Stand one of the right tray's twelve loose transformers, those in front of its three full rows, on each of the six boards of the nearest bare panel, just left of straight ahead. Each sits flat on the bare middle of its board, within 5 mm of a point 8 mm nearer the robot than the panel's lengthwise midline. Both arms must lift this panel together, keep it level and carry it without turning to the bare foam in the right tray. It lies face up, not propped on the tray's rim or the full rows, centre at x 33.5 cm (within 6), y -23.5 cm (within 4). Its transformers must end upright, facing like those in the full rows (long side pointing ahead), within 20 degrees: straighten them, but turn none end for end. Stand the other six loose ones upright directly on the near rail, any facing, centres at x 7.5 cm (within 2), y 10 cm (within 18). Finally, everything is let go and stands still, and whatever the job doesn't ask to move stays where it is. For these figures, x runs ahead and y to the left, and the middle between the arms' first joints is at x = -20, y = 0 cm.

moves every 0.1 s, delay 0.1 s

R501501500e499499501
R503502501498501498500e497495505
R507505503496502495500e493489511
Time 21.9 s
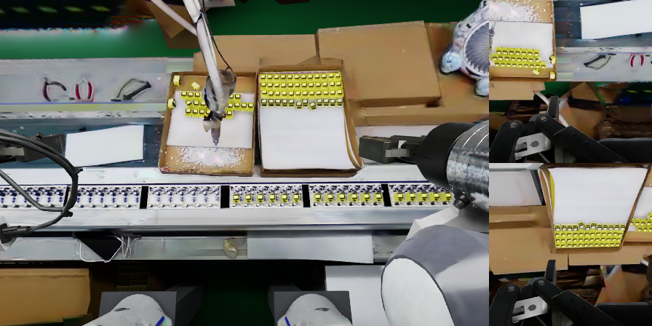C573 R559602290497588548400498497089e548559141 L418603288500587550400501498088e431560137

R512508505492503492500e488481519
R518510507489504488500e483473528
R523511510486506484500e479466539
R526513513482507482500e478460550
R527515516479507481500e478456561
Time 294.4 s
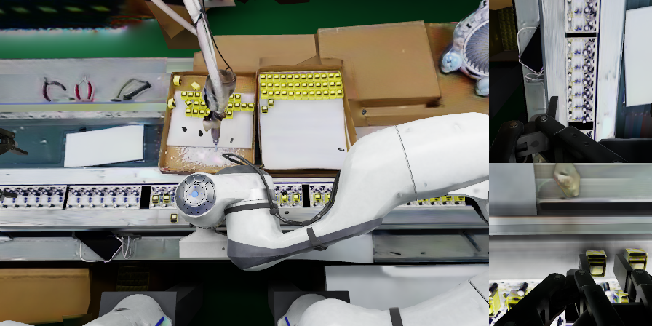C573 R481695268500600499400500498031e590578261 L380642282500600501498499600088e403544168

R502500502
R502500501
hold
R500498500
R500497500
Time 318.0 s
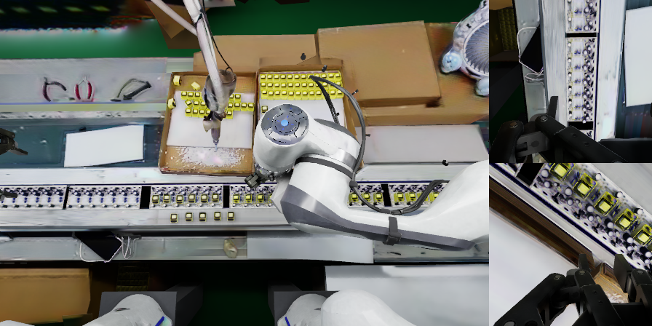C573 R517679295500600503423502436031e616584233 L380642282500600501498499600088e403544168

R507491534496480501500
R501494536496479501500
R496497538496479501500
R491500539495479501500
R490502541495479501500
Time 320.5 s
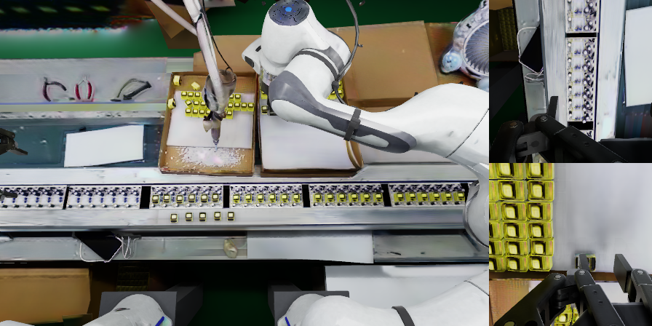C573 R520680346500600502504502400031e602595259 L380642282500600501498499600088e403544168

R493503506
R493503505
R493502504
R493501503
R493501503
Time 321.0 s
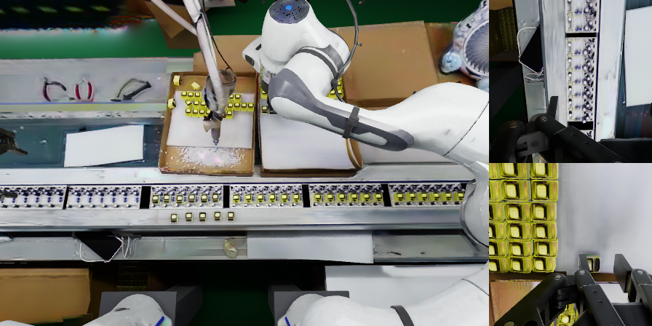C573 R519681347500600501504501400031e601596260 L380642282500600501498499600088e403544168

R493501503
R493501503
R494501501
R496500499
hold
R501499498
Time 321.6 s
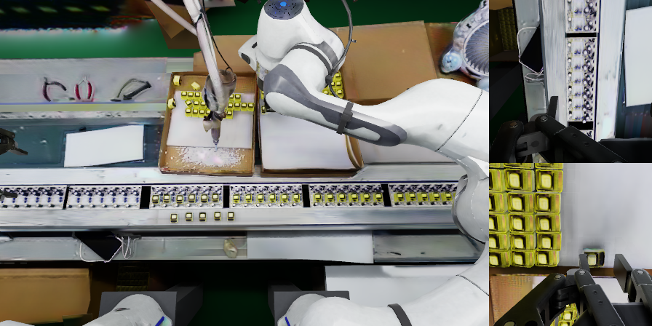C573 R517681348500600499505499400031e599597262 L380642282500600501498499600088e403544168

R502499499
R502499499
R502499499
R502499498
R502499498
R502499498
R501499498
hold
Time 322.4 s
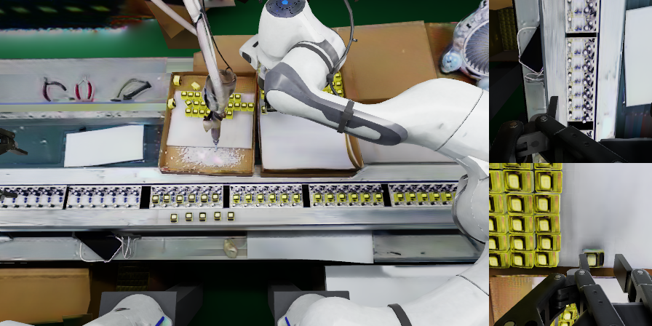C573 R518681348499600499504499400031e599597262 L380642282500600501498499600088e403544168

hold
hold
R500501499501498499511
R500502500501496499511
R501506502501495499510
R501510504501494499500
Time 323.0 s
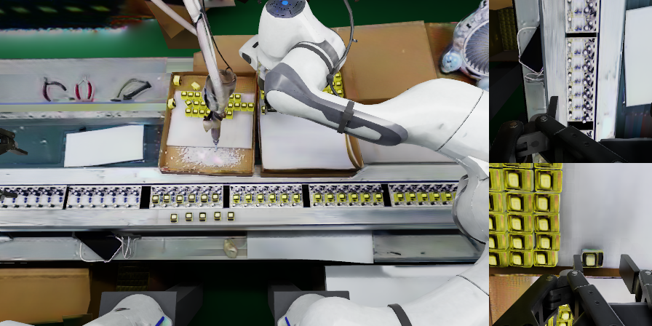C573 R517681347499600499507499400042e599597262 L380642282500600501498499600088e403544168

R501510504501496499500
R500511504
R499512505
R498512506
R497513507
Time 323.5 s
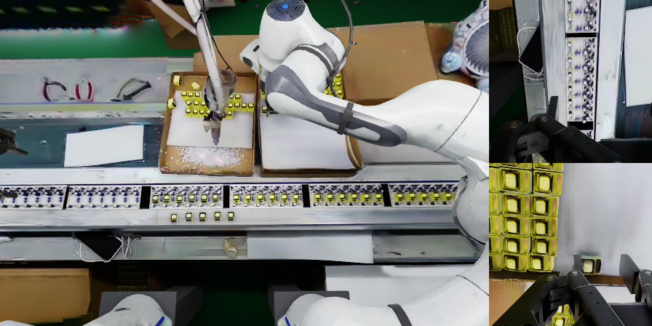C573 R519684347500600497510497401042e599597262 L380642282500600501498499600088e403544168

R496513508
R495512508503499501500
R495510509503499500500
R495508509503499500500
R495507509503499500500
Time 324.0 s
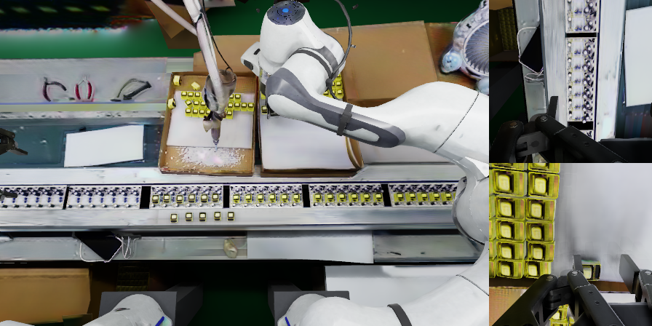C573 R519686346500600496510496401042e599598262 L380642282500600501498499600088e403544168

R495506510504499500500
R495506510504499500500
R496506508
R497505505
R498503503
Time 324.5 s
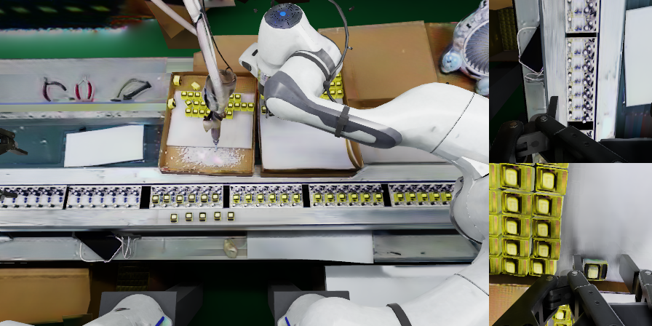C573 R518687348500600499512499401042e599599263 L380642282500600501498499600088e403544168

R500500503
R501499502
R501498502
R501498502
R501498501
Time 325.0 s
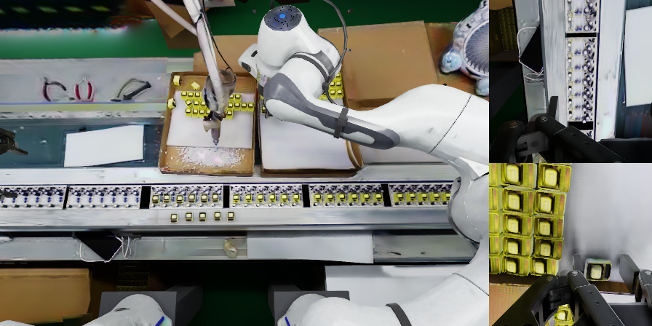C573 R518688348500600500512500401042e599600263 L380642282500600501498499600088e403544168

hold
hold
hold
R499499500499501500460
R500499500499501500460
R500499499499501500460
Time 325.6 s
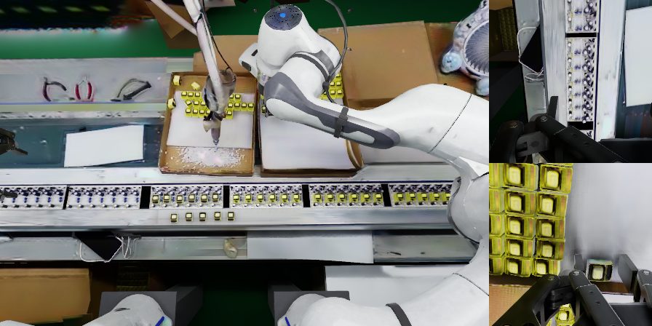C573 R518688349500600500512500401032e599600263 L380642282500600501498499600088e403544168

R500499498499500500476
R500499498499500500476
R500499498499500500476
R500499498
R500499498
R500499498
R500499498
R500498498
R500496498
R500492499
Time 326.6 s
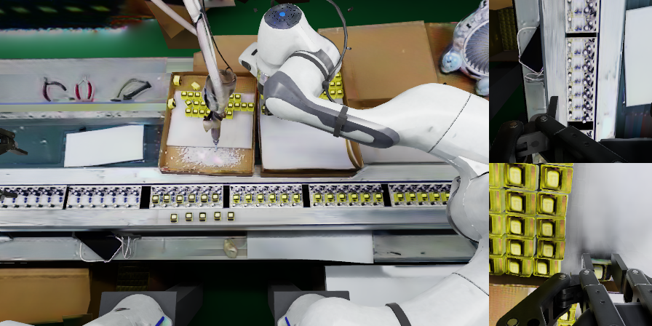C573 R518688349500600499511499401024e598600263 L380642282500600501498499600088e403544168

R500488499
R500483500
R501478500
R502476497
R504476495
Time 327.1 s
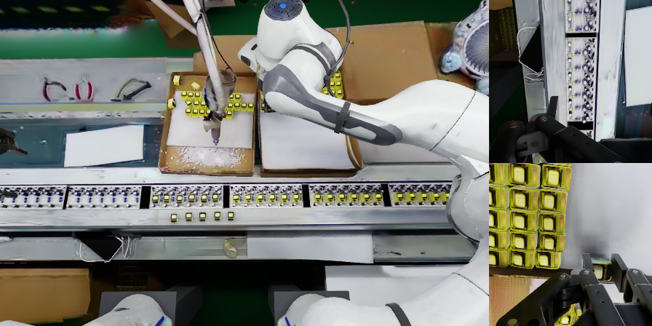C573 R517683349499600498511499401024e598599263 L380642282500600501498499600088e403544168

R508479488
R513482482
R518488473
R522491465501500498490
R523495458
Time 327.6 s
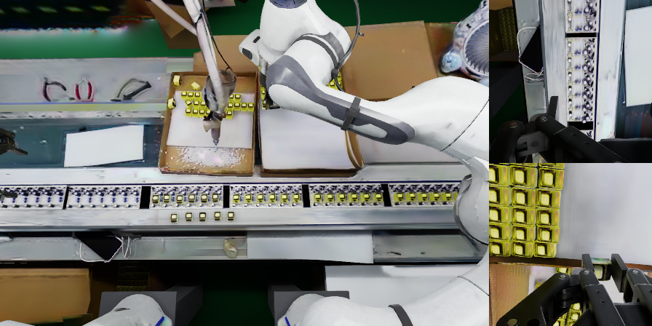C573 R519676345499600498510498401024e601596259 L380642282500600501498499600088e403544168

R523496455
R520497452502501499490
R517497452
R513498452
R509498453502501499490
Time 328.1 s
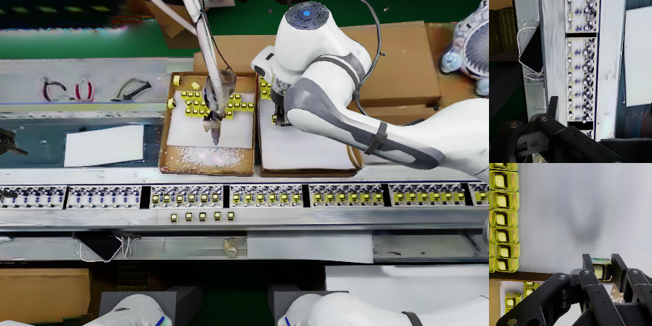C573 R525675333499600497509497400024e609594250 L380642282500600501498499600088e403544168

R506499453
R504499454503501499490
R503498454503501499490
R503498454503501499490
R503498455503501499490
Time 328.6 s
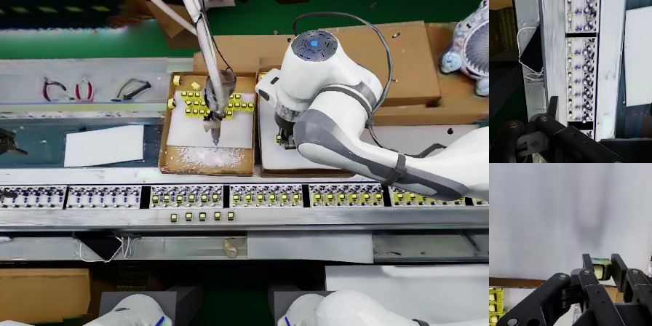C573 R527675318499600497508497400024e616594240 L380642282500600501498499600088e403544168

R502499455503501499490
R500500456503501499490
R497501457503501500490
R492502459504501500490
R487504461504501500490
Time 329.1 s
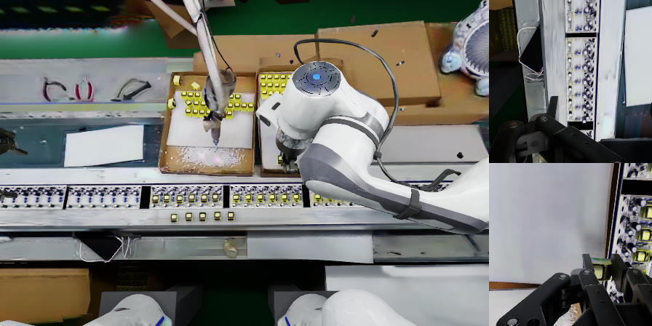C573 R527675303500600496506496400024e620593231 L380642282500600501498499600088e403544168

R482506464504501500490
R479508467504501500490
R477509469504500499490
R477510471505500499490
R476511472505500499490
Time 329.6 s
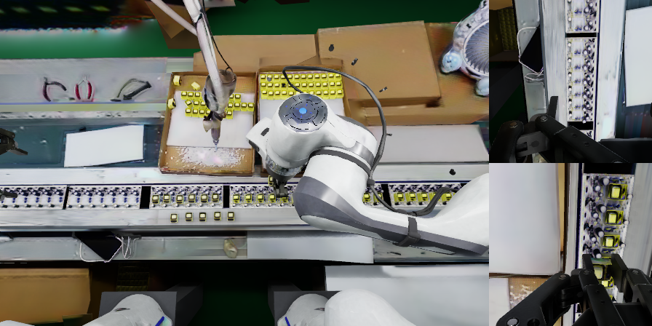C573 R521677289499600495504495400024e621593228 L380642282500600501498499600088e403544168

R475512473506500499490
R475514474505500499490
R474515474505500499490
R474515474505500500490
R474515474505500500490
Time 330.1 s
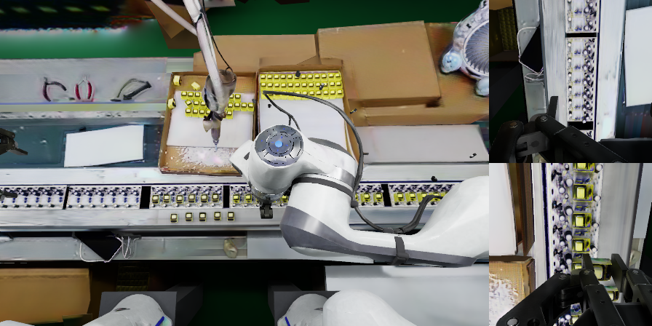C573 R512681276500600495503495400024e620592232 L380642282500600501498499600088e403544168

R476516475505500500490
R478517477505500500490
R482519482505499500490
R485520487505499501490
R489521492504499501490
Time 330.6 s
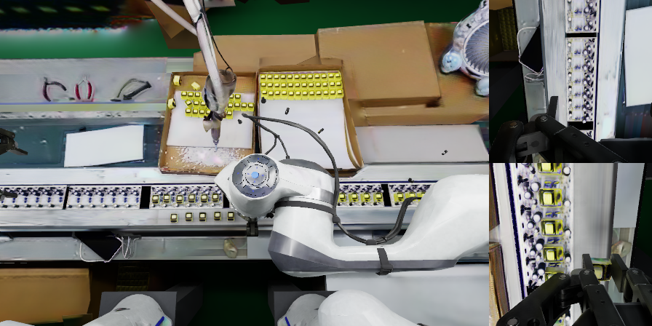C573 R506685268501600496502496400024e617592237 L380642282500600501498499600088e403544168

R493520496504499501490
R495515498504499501490
R496513500504499501490
R496512502504499502490
R496510502505499502490
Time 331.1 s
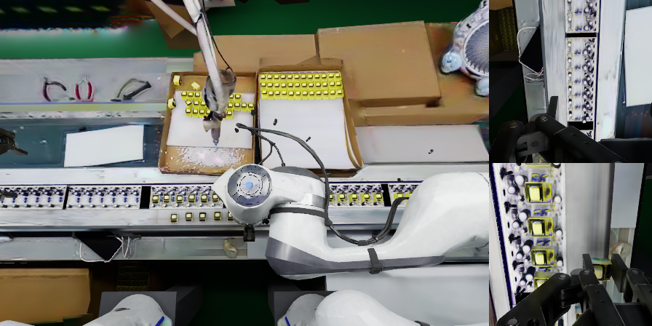C573 R505691266501600496501496400024e616593240 L380642282500600501498499600088e403544168

R495510502504499502490
R495510502504499501490
R495510502504499501490
R495510503505499501490
R495509504505499502490
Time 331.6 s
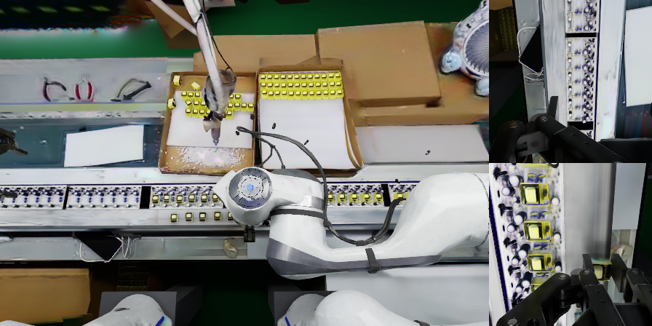C573 R505694266501600496501496400024e616594241 L380642282500600501498499600088e403544168

R495507504504499502490
R495506504504499502490
R495504504504499501490
R495504504504498501490
R495503504504498501490
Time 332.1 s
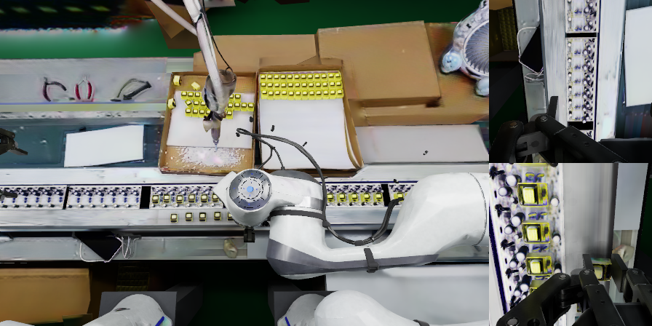C573 R505695266501600496501496400024e616594241 L380642282500600501498499600088e403544168

R496503504504499501490
R497503503504499501490
R498502502
hold
R500499498
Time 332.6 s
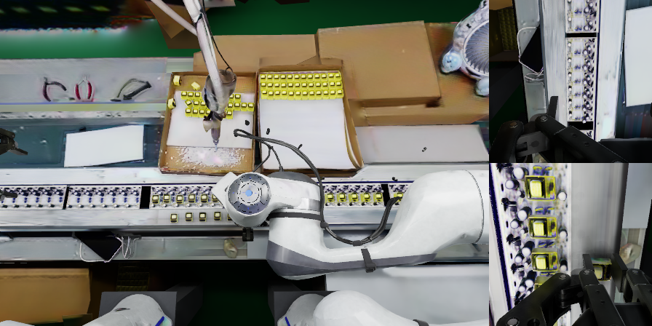C573 R504696267500600500502500400024e614592242 L380642282500600501498499600088e403544168

R500499497
R499499497
R499499497
R499499498
R500499498
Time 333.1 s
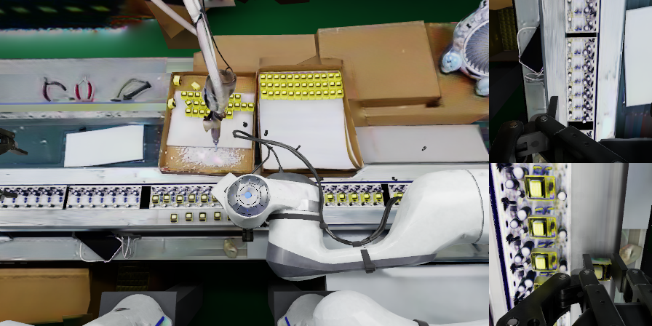C573 R504696267500600500503500400024e614591242 L380642282500600501498499600088e403544168

hold
hold
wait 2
R500499500499500501518
R500499500499500501518
R499499500500500501518
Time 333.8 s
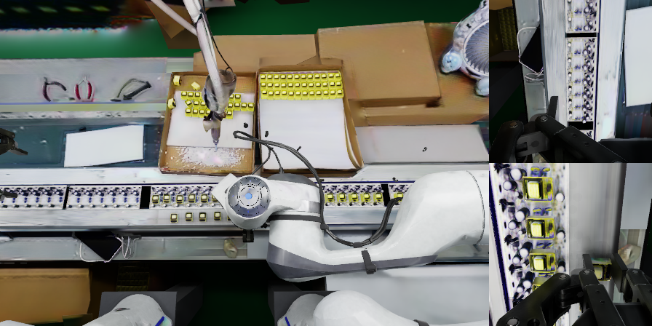C573 R504696267500600500502500400028e614591242 L380642282500600501498499600088e403544168

R498499500500500501510
R498499500
R498499500
R498499501
R498499501
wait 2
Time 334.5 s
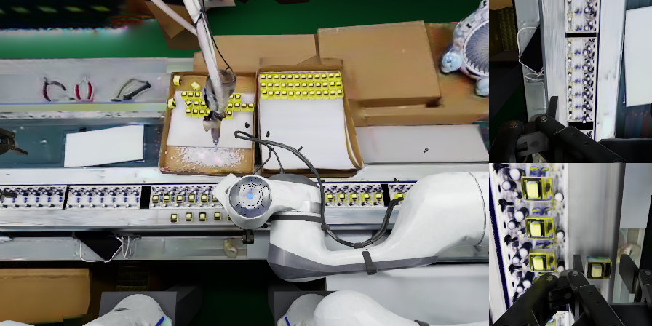C573 R504696267500600500502500400042e614591242 L380642282500600501498499600088e403544168

hold
R501498501
R501497501
R501493501
R501489500
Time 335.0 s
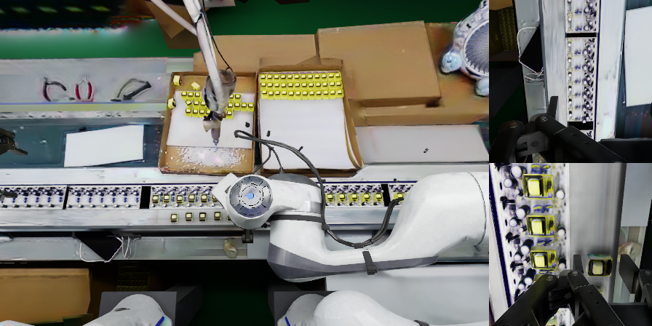C573 R503696267499600500502500400042e615591241 L380642282500600501498499600088e403544168

R501484498 L502501500
R502480496 L503502500
R500478496497499499500 L508505500500500501500
R498478498496499500500 L512508500
R492481501496498502500 L519513499500499502500
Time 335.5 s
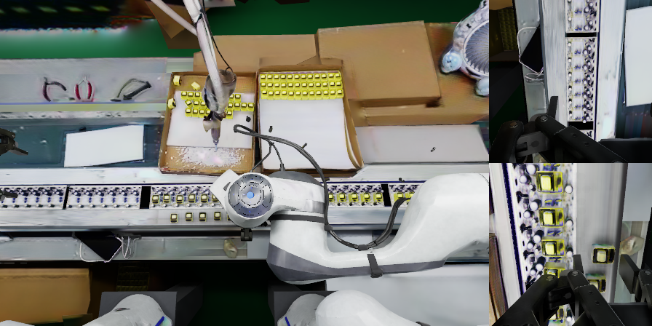C573 R502689269498600503501503400042e615590240 L381643282500600500499500600088e403544168

R486483504496498504500 L524517500500499503500
R479487510496498506500 L529521500501498504500
R473489515496499509500 L531523499501499505500
R468492518496499512500 L532525499501499505500
R464495519495498515500 L532526499500499505500
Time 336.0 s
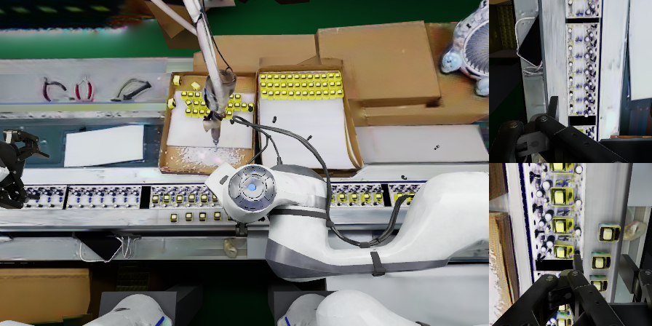C573 R497684272491600504502504400042e616592239 L390647282498600501499499600088e404543169

R464500518495498518500 L531526499500498506500
R464505518495498520500 L531527500500498506500
R465508518496498523500 L530527500500498506500
R466510518497498524500 L530528500499499506500
R470511516498498523500e504532501 L530528500499499506500
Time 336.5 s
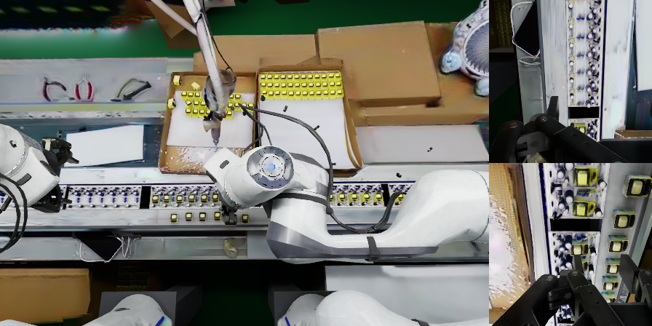C573 R485682278469595501503502400042e618601240 L403655281494600501498499600088e406542171

R475511515498499521500e502524501 L530528501499499506500
R482511512498499515500 L530529501500499506500
R489511510499499510500 L530529501500499507500
R493510507499499506500 L530529500500499506500
R495510505499499503500e494492510 L530529499499499506500
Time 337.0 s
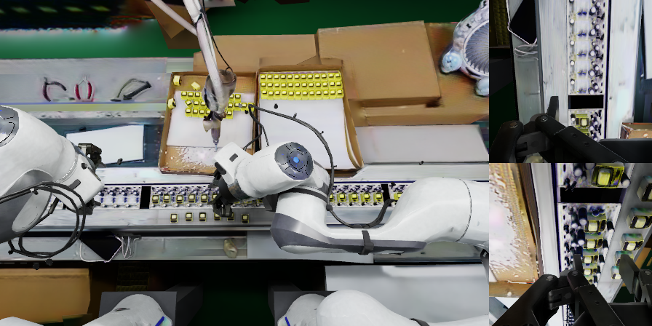C573 R478684281448585499503500400042e619609240 L416664281488599501498499600088e409538180

R496509504e493487511 L530529500499499506500
R498509503 L530529500499499506500
R500510503 L530529500500499506500
R501510502 L530529500500499506500
R501510503e491478513 L530529499500499506500
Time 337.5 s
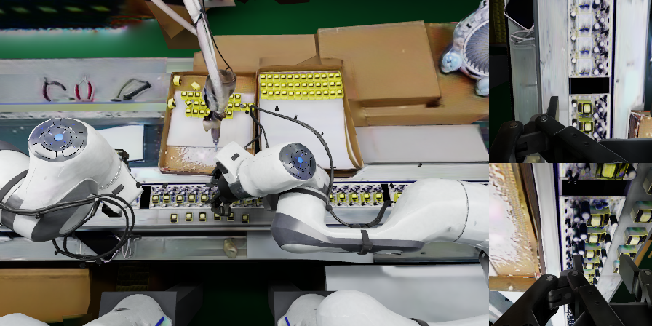C573 R476684282445584499503500400042e619610240 L426671281483599501498499600088e414535190

R502509502e491477512 L530529499499499505500
R503507501 L528529499499498505500
R503504500 L524527500499498504500
R503501499 L517521502499498503500
R502499498 L513518504499498502500
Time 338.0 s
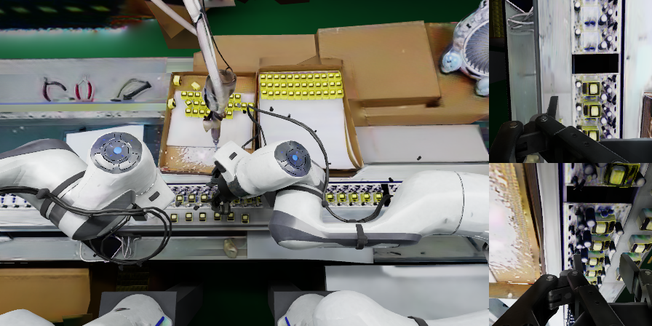C573 R476687283447585498504500400042e617605243 L437679280478598501499499600088e422533201

R500498498 L511516505
R499497498 L512515504500497501500
R498497498 L509512503
R498497498 L509512503
R498497498 L508512503
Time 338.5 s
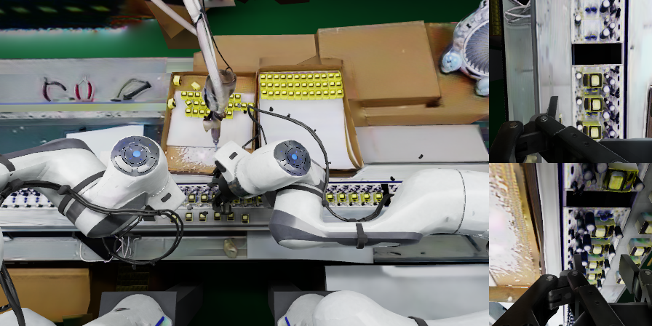C573 R477687283448585498504499400042e616603244 L440683280477597501499499600088e427533207

R498497498 L508513503
R498497498 L507513503
R498497498 L507514503
R498497498 L506512503
R499498498 L506511503
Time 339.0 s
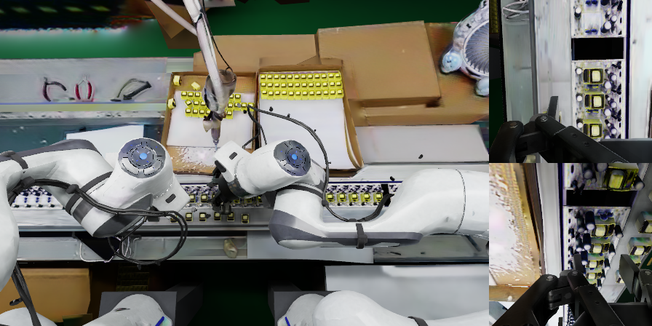C573 R477687283448585498504500400042e616603244 L442685280477597501499499600088e429533210

L505509503
L504507503
L504507503
L504506503
R501502500 L503506502
